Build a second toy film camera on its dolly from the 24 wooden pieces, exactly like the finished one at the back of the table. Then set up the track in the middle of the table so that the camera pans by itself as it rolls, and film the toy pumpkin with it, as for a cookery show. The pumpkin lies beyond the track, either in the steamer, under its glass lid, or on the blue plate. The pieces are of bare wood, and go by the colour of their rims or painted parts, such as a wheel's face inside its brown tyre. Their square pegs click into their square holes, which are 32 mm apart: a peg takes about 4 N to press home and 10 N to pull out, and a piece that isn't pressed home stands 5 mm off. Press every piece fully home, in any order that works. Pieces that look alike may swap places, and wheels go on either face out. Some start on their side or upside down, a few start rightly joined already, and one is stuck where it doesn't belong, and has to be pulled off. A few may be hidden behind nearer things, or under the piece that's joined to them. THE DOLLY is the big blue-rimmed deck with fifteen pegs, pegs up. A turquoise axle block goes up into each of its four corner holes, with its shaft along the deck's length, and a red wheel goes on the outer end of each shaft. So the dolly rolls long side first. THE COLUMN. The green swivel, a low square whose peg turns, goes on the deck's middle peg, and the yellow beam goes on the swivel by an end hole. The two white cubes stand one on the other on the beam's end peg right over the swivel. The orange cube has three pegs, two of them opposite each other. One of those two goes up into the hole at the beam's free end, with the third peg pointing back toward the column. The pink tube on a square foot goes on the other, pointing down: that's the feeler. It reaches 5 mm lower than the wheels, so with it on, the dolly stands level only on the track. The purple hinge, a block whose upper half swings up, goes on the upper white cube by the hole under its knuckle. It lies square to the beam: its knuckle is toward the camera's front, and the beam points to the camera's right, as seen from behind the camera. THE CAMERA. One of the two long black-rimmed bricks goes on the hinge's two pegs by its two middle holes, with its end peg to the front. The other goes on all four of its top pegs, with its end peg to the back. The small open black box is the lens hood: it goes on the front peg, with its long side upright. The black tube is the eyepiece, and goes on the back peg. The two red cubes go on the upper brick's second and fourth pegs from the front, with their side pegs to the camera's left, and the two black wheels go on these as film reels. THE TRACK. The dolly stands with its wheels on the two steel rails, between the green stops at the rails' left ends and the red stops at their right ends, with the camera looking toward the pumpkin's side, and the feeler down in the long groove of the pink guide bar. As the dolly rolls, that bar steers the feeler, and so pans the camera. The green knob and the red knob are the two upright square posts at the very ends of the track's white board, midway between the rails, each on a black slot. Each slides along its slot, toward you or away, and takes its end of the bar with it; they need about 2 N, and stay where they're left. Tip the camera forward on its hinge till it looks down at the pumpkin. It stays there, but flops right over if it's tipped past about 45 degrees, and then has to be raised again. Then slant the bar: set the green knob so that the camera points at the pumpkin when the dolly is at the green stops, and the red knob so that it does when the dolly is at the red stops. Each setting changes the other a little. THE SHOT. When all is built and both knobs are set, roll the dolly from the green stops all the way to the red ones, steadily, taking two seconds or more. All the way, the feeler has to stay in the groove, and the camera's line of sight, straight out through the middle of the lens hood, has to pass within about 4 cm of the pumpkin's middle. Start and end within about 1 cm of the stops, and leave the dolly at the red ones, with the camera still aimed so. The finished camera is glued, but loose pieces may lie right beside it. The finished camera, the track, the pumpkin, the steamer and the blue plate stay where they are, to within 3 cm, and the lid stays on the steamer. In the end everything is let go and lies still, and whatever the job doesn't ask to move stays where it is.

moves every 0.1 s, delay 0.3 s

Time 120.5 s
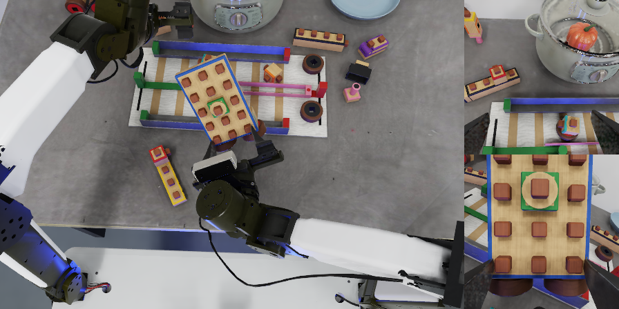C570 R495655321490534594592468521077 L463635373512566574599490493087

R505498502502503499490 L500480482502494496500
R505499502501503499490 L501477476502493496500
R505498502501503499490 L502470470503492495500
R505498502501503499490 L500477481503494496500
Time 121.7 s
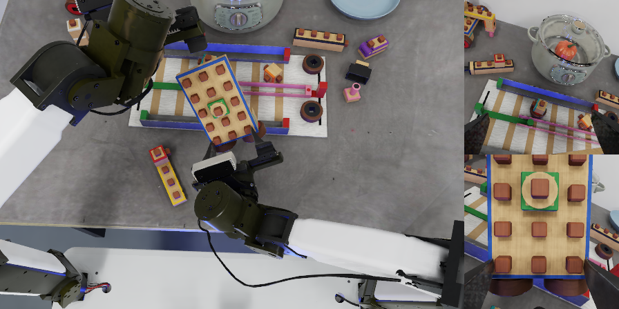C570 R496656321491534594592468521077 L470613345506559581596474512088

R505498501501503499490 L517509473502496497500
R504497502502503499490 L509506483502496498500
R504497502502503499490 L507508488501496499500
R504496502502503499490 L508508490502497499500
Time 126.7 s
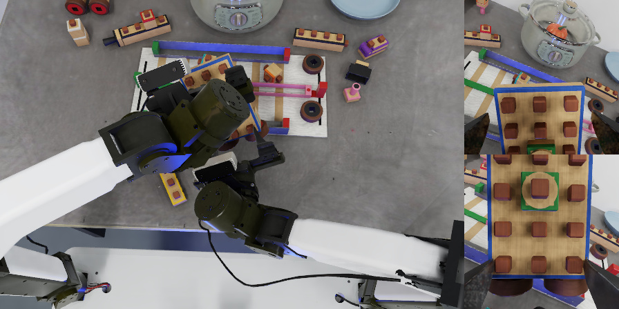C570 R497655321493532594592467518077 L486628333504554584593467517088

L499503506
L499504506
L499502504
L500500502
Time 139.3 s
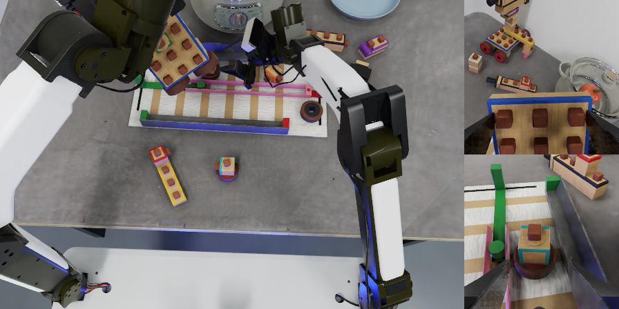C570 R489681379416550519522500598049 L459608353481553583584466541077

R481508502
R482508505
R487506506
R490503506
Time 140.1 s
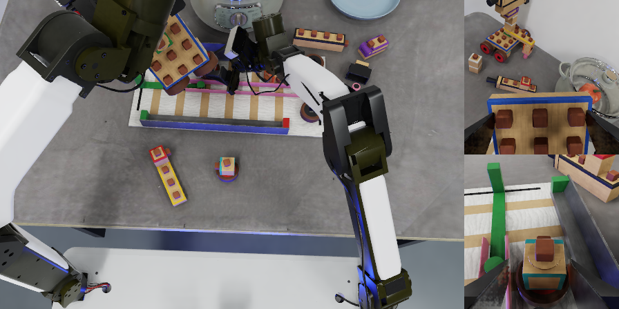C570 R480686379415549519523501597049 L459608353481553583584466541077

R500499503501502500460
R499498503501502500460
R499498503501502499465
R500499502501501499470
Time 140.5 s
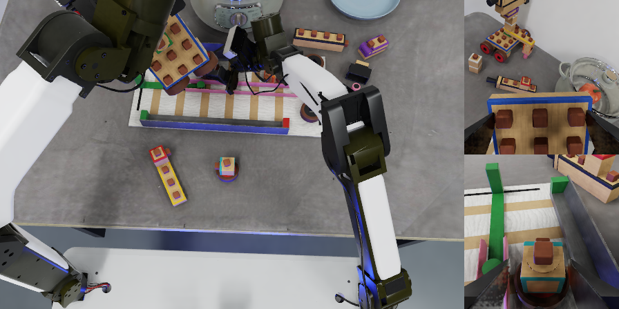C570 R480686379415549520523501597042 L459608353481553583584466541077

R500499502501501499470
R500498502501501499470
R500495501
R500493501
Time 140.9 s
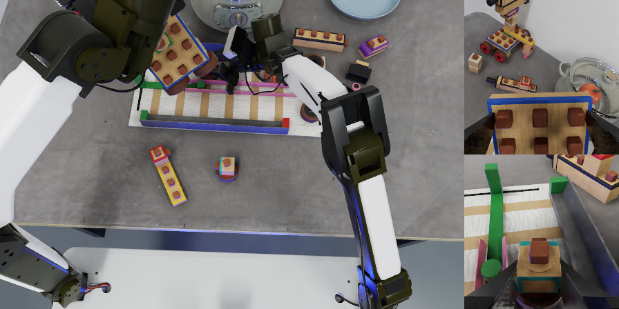C570 R480686380415549520523501597031 L459608353481553583584466541077

R501485499
R502478498
R502472498
R503471497
R502481498
R501490501
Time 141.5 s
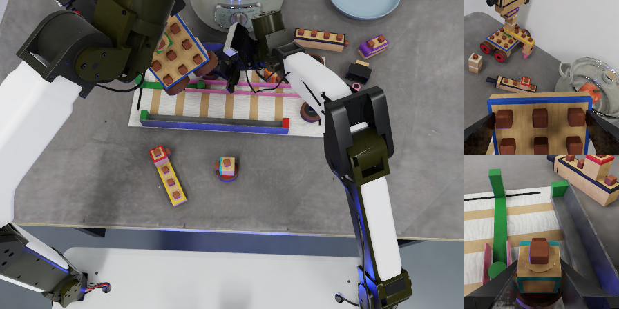C570 R480682379416550520524502597031 L459608353481553583584466541077

R501496502
R500496502
R500495502
R500495502
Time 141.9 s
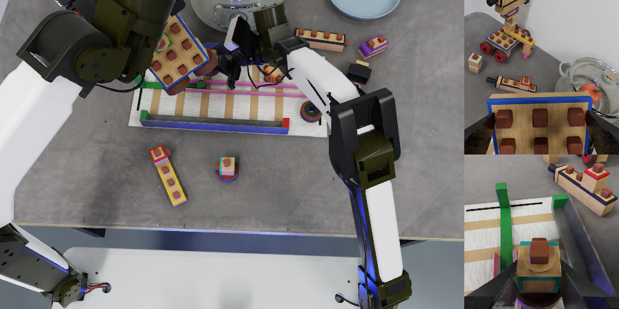C570 R481677378415550520524501597031 L459608353481553583584466541077

R500495502
R500496502
R500495502
R500496502
R500496502
R500496502
R500496502
R500496502
R500496502
R500496502
R500496501
R500497501
R500497501
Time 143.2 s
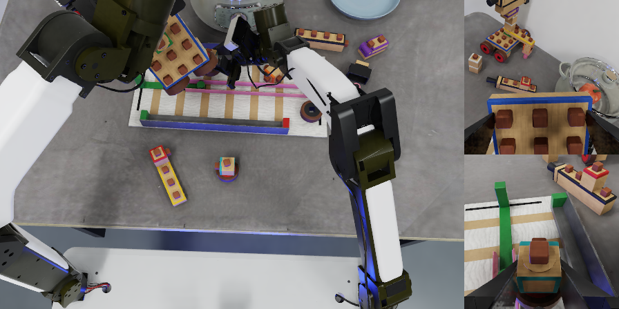C570 R481677378416550520524501597031 L459608353481553583584466541077

R500498501
R500498501
R500498501
R500498501
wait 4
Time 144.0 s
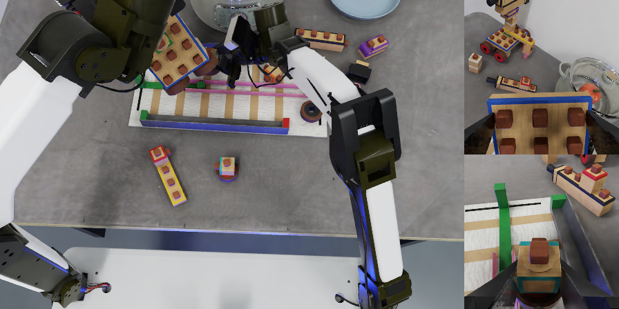C570 R481677378416550521524500597031 L459608353481553583584466541077

hold
L501502499500501498490
L502503498501502496490
L506508496501506493490
L510512495501509490490
L515517493501512486490
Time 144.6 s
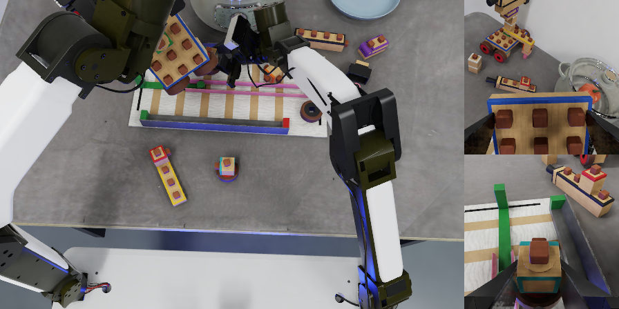C570 R481676378416550521524500597031 L459608353482553583584465541077

R500500499 L517519492502513484490
R502499496504499501490 L519520492502515483490
R503498494507498501490 L520519492503515483490
R505495491512496501490 L520518492503515483490
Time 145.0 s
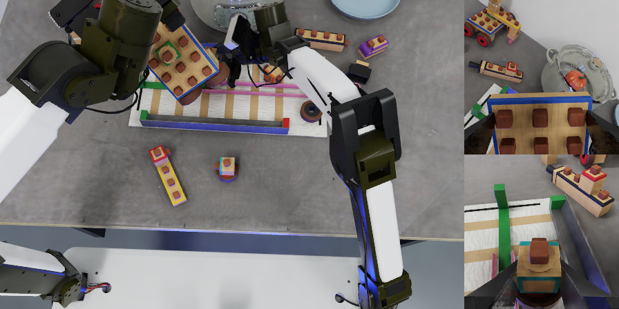C570 R481676378416550521524500597031 L462614350498554584582453532077

R507492489515495502490 L521517491503515482490
R508489487518494503490 L520516491503515482490
R508488486520493503490 L521516490503516481490
R507487485521492503490 L521515490503516481490
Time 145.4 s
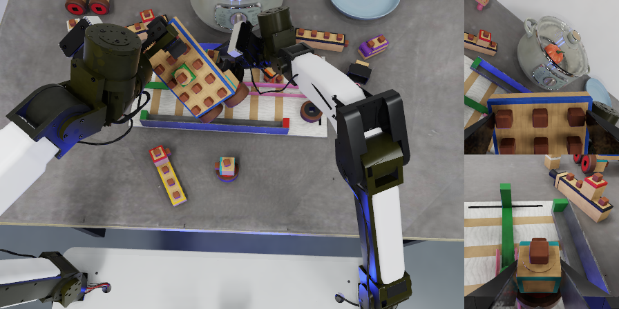C570 R483675375415547524521490597031 L467623346522551583576437519077

R507487484521492503490 L521514489503516481490
R508487484520492503490 L521513488503516481490
R508487484520492503490 L520513488503516481490
R508487483520493503490 L520512487504516481490
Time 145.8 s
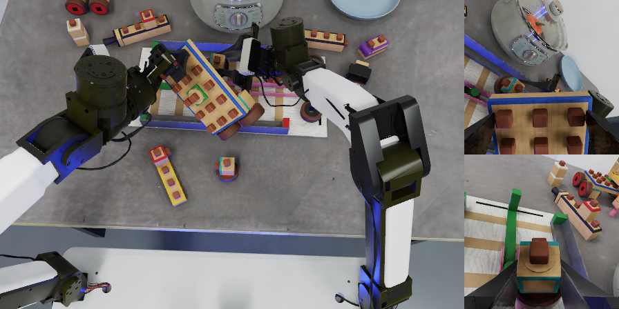C570 R486671370412538528515466593031 L472632342545544578563423507077

R508488483520493503490 L519512487504516481490
R508488483520492503490 L520512486504517481490
R508488483520492503490 L519513486504517481490
R508488482520493503490 L518512485504517481490
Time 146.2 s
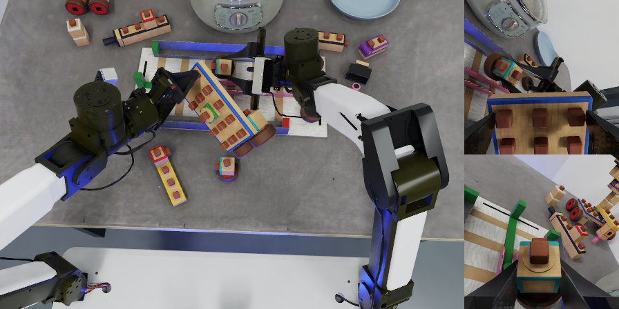C570 R489666365409528529509443582031 L478641338565531569546411497077

R508488482520493503490 L517511484504516482490
R508488482520492503490 L515507485504514484490
R509489482520492503490 L512505486504513486490
R509489482520493503490 L508501489503510489490
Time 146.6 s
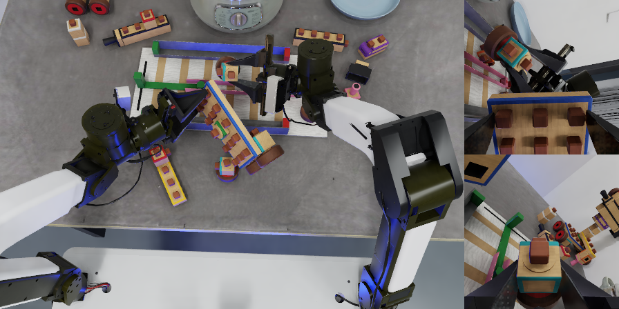C570 R492661359406519528505426567031 L483649335579517558527404491077

R509489482520493502490 L505501490502508492490
R508489482520493502490 L503499493502505496490
R509490482519493502490 L501500494501503498490
R509491482519493502490 L501500495
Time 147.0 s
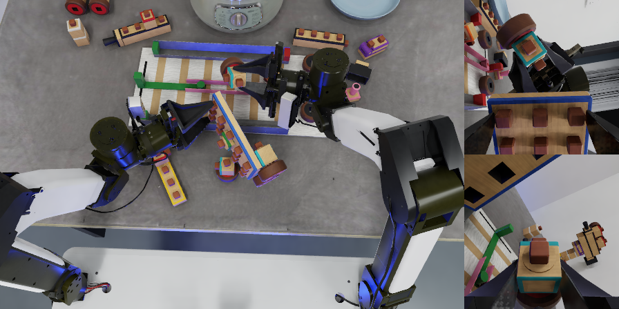C570 R496656353403508523502409542031 L487653331588501547508401487077

R509490482519493502490 L501501495
R508491482519493502490 L500502495
R508491482517494502490 L500502495
R505496488510496502490 L501501495
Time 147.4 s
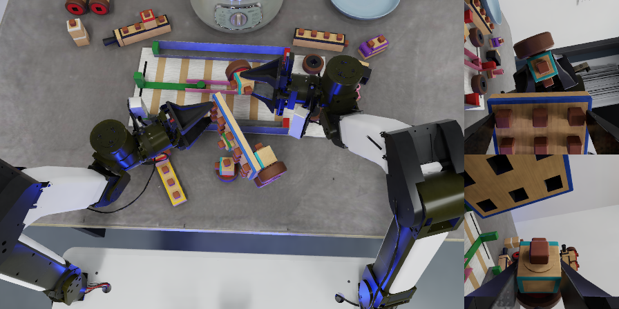C570 R499651348401502517502402520031 L487653331589498546505401485077

R501497489508497501490 L501501496
R499499489506497501490 L501501496
R498500490504497500490 L501501496
R496500492502498500490 L501502496
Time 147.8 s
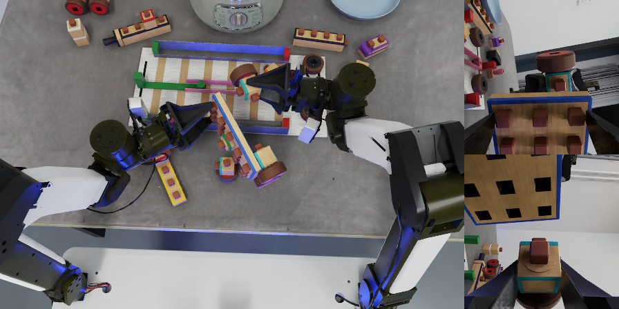C570 R502646341400496509504400494031 L487653331589498546505401485077

R495502493500499500490 L501501495
R494503494500499500490 L501501495
R495502496 L501501496
R495503497 L501501496
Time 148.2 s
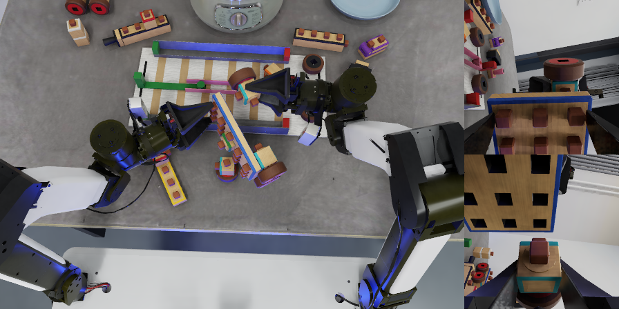C570 R501645338400494505505401486031 L487653331589498546505401485077

R494503498 L501501496
R496504499497501500490 L501501496
R498504501497502500490 L501501495
R499504501497502500490 L501501495
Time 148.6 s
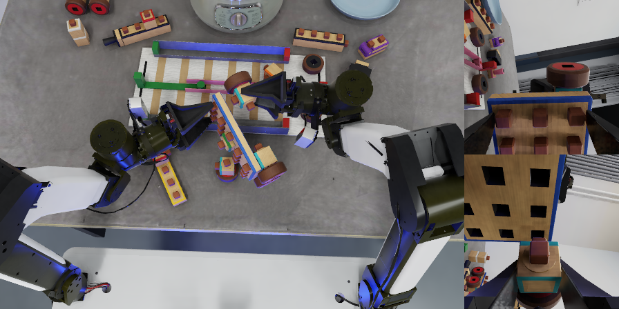C570 R499645336400494503505402484031 L487653331589498546505401485077

R499504501496501500490 L501501496
R499503501497501499490 L501501496
R500503501496501499490 L501501495
R500504501496501500490 L501501496
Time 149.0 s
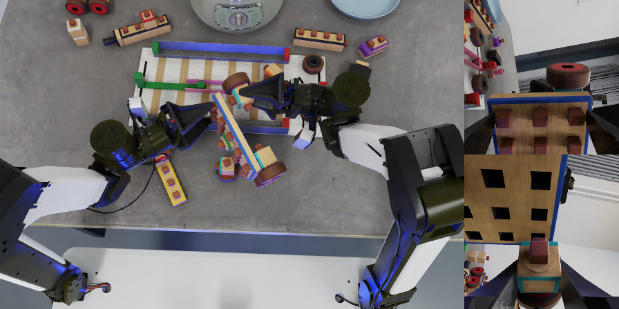C570 R498645336400494504505402483031 L487653331589498546505401485077

R499504501497501500490 L501501496
R499504501496501500490 L501501496
R500505502496501499490 L501501495
R500505502496501499490 L501501496
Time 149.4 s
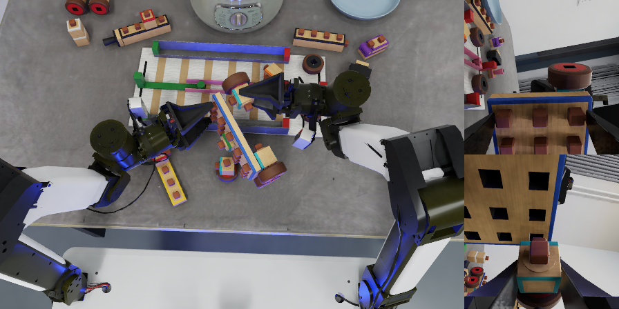C570 R498645336400494504505402483031 L487653331589498546505401485077

R500505502496501499490 L500501496
R500504501496501500490 L500501496
R500504501496501500490 L500501496
R500504501496501500490 L501501496
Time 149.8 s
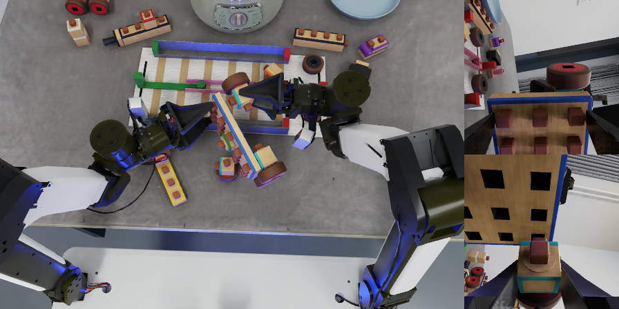C570 R498645336400494504505402483031 L487653331589498546505401485077

R499505502496501499490 L501501496
R499505502496501499490 L500500498
R500505502496501499490
R500504501497501500490 L500500498
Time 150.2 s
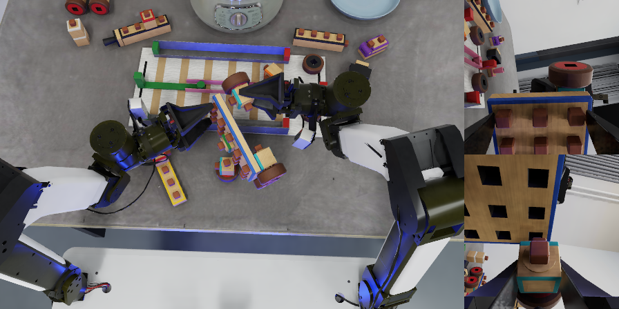C570 R498644336400494504506402483031 L487653330589498546505401485077

R500503501497501500490 L501501498
R500503501496501500490 L501501498
R500505501495501499490 L500500498
R499505501496501499490
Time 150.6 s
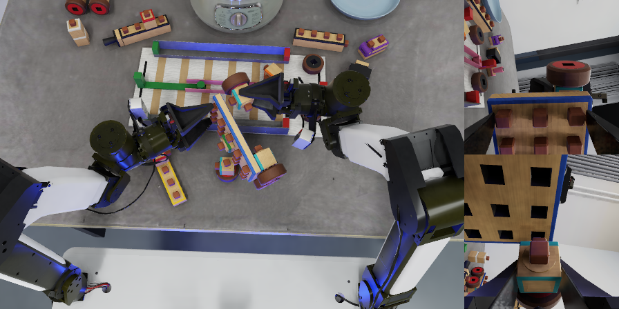C570 R498645336400494504505402483031 L487653330589498545505401485077

R500505502496501500490
R500504501497501500490 L500501498
R500504501496501500490 L500501498
R500505502496501499490
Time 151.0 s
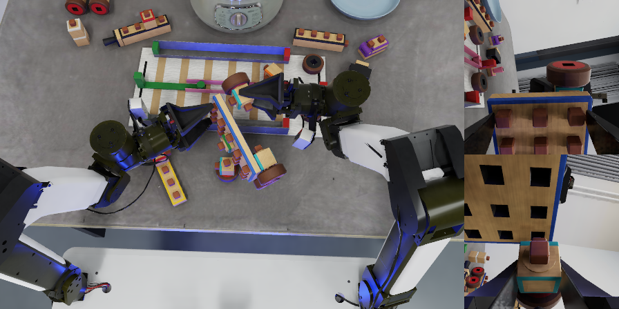C570 R498645336400494504505402483031 L487653330589498545505401485077

R500504502496501499490
R499504502496501499490
R500503501497501500490
R500503501497501500490
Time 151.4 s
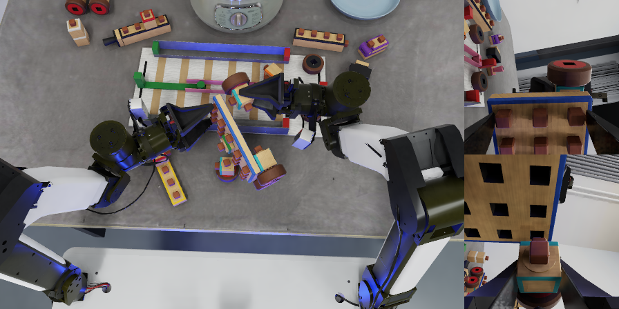C570 R498645336400494504505402483031 L488653330589498545505401485077

R500504501496501500490
R500505501495501500490
R500505501496501499490
R499505502496501499490
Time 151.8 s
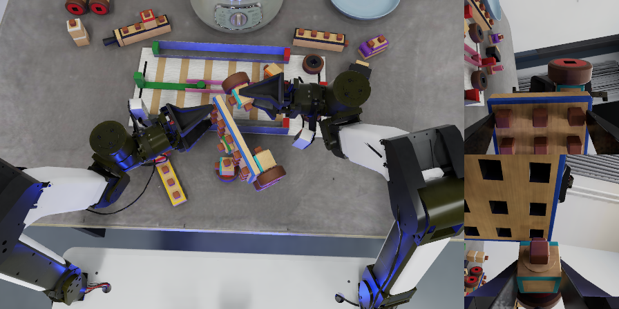C570 R498644336400494504505402482031 L488653330590498544505401485077

R499505502496501499490
R500504501496501500490
R500504501496501500490
R500504501496501500490
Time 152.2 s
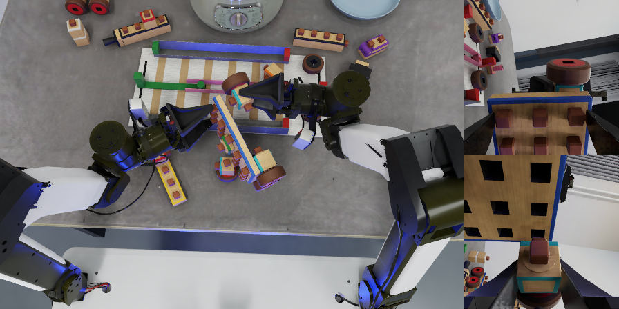C570 R498645336400494504505402483031 L488653330590498544505401485077

R499505502496501499490
R499505502496501499490
R500505502496501500490
R500504501497501500490
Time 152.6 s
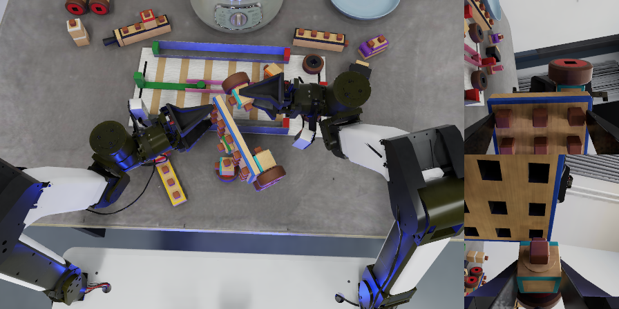C570 R498644336400494504506402483031 L488653330590498544505401485077

R500504501496501500490
R499505502496501499490
R500505502496501499490
R500504501496501499490
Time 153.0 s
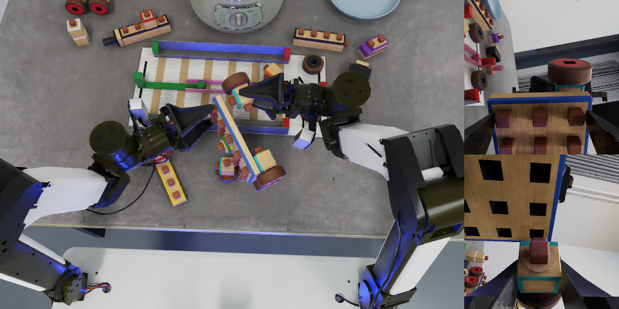C570 R498645336400494504506402483031 L488653330590498544505401485077

R500503501496501500490
R500504501496501500490
R500504501496501500490
R499505502496501499490
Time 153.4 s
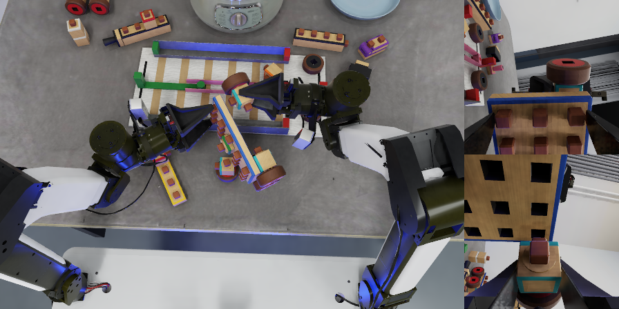C570 R498645336400494504505402483031 L488653330590498544505401485077

R499505502496501499490
R500505502496501499490
R500504501496501500490
R500504501497501500490
